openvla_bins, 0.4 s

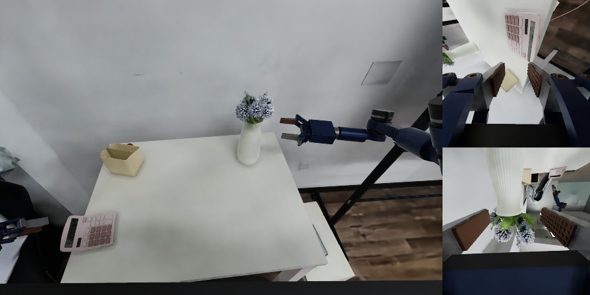R 220 -72 773, -99 -11 9, -14 72 -68, 75. L -523 223 605, 51 4 86, -73 55 41, 36. Base. Camera 727, 0 -69 -73

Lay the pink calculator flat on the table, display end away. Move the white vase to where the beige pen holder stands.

122 130 142 128 128 128 254 125 143 133 125 127 124 125 128 128 128
